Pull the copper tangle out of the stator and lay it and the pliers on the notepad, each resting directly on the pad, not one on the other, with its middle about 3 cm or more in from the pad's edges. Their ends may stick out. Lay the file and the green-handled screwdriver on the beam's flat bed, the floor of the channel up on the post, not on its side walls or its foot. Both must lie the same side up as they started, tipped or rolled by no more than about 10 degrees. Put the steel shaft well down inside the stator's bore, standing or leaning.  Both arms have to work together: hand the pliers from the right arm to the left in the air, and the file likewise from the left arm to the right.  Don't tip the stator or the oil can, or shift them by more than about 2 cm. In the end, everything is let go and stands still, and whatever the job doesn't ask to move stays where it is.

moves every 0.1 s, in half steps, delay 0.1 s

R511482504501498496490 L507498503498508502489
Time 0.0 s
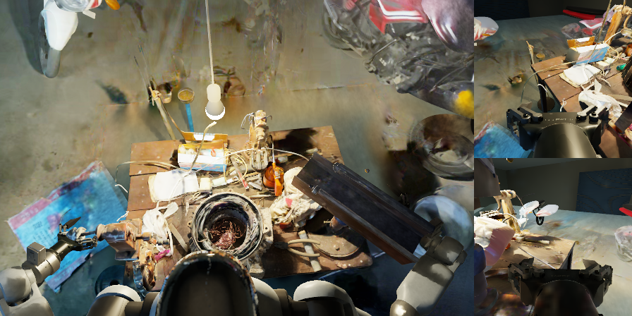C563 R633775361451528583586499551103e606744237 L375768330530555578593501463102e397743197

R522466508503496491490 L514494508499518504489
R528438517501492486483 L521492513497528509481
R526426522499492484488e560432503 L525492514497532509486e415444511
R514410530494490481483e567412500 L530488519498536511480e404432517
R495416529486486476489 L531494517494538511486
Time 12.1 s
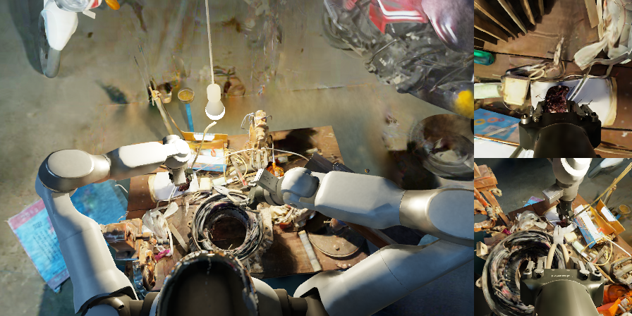C563 R500746341447582522539500592049e602628287 L450800374501600506403503476044e392671325

hold
L500500500500498500515
L500500500500498500515
L500500500500500500514
L500500498500500500505
L500500498
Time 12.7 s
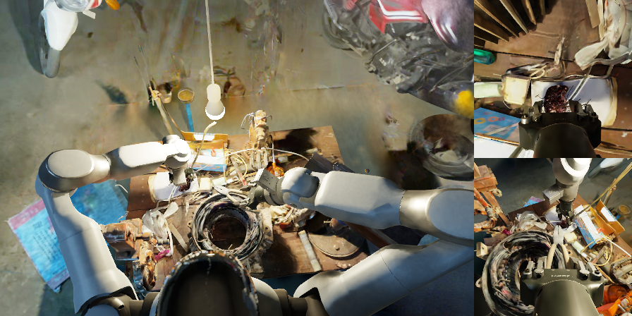C563 R500746341447582523539500592049e602628287 L450800374501600506403503475058e392670325

L500500500
L498502500
L499478496
L501452494500498500500
L511422482497488496500
L517410469495482493500
L526406455494474489500
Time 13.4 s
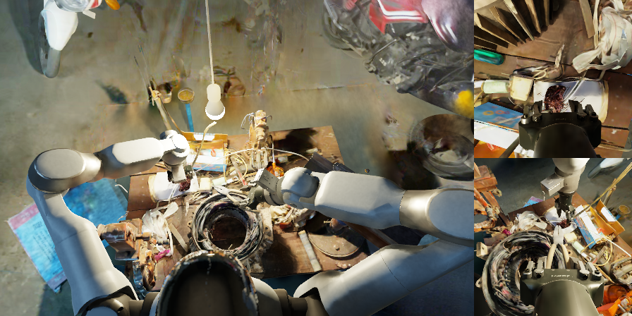C563 R500746341447582523539500592049e602628287 L451787370503600504406504467058e389665321

L533410445492468487500
L542416442489468486500
L545422447488468488500
L550422450488466488500
L555420458488466488500
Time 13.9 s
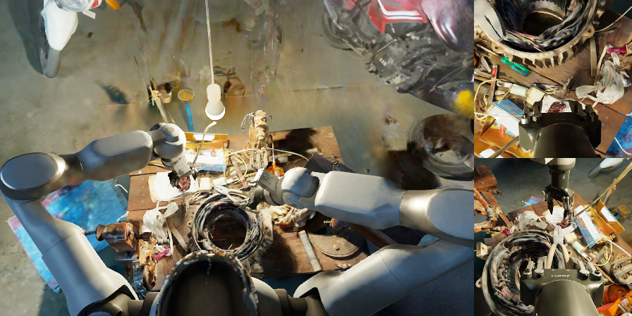C563 R500746341447582523539500592049e602628287 L462765358514599497421509439058e383657315

L558418463488466488487
L563416466488468488487
L566416470486468490490
L566416474486468490500
L562422483488472490500
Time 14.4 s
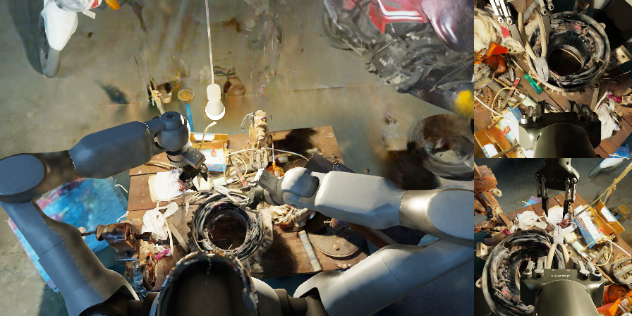C563 R500746341447582523539500592049e602628287 L479743350526596490445506417046e383651313

L555430488490474490500
L545446490493478493500
L539454493495482493500e517462491
L530466495495488495500e519458491
L516478499498492498500
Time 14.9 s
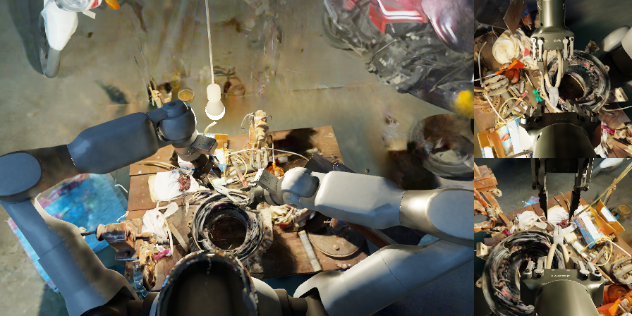C563 R500746341447582523539500592049e602628287 L490729347534593488461503408046e386646312

L506492499
hold
hold
hold
L504508499
L508516499
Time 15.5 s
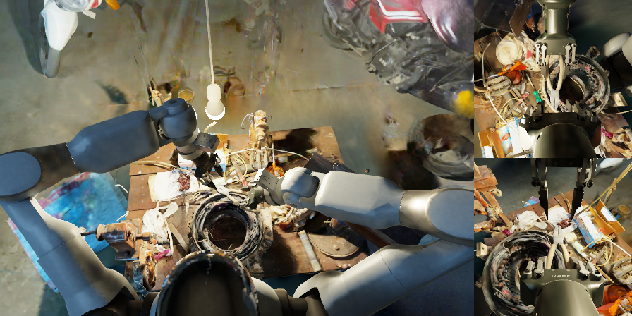C563 R500746341447582523539500592049e602628287 L491728348535593489463503407046e388643312

L511530492
L514540489e522488508
L514546487e526486510
L511544492
L511538492
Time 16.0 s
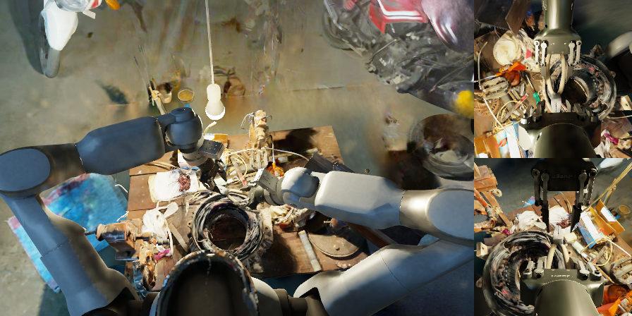C563 R500746341447582523539500592049e602628287 L494737346535593489463503407046e391642313

L510536490
L506528491e519490507
L505522493e521484502
L502510498
L500506498
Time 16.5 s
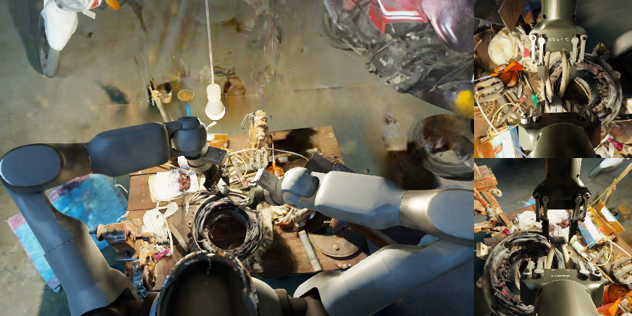C563 R500746341447582523539500592049e602628287 L496743345535593489463503407046e394642315

L500502498500502500460
L500504498498502500460e514482498
L500502500498502500465e514482498
L498502502500500502476
L498502500500500500476
